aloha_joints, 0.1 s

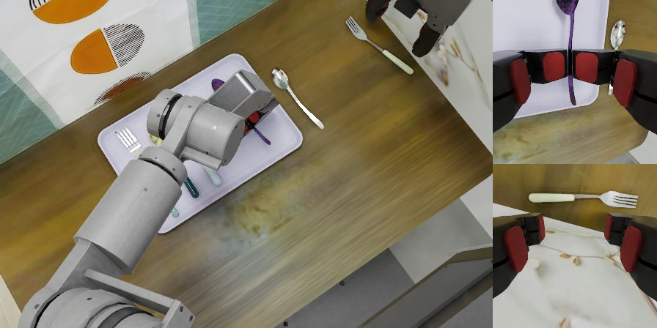R joints 25 103 57 56 -149 -64 59, 489 -464 55, 4 -14 -99, 97 24 0, 106. L joints -34 116 -143 56 25 50 -62, 506 -84 38, 11 -40 -91, 0 -92 40, 2. Camera 222 128 1032, 20 -14 -97, -56 -83 0
[-0.600, 2.019, -2.498, 0.973, 0.442, 0.873, -1.081, 0.01, 0.430, 1.806, 0.997, 0.985, -2.605, -1.124, 1.027, 1.00]

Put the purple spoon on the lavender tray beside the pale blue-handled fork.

[-0.568, 2.002, -2.533, 0.967, 0.508, 0.884, -1.102, 0.00, 0.430, 1.814, 0.999, 0.987, -2.606, -1.123, 1.029, 1.00]
